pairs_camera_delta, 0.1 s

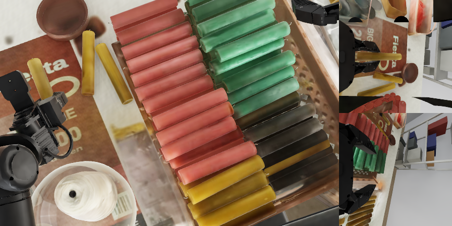R 273 -255 716, -46 -50 74, 82 -56 14, 108. L -300 -29 904, -22 -24 94, 91 -41 11, 33. Camera 943, 0 -24 -97

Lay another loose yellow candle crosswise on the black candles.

L: position x=+4 y=-3 z=-6 rotation rx=+0.6 ry=+0.1 rz=+0.9 grip=-33
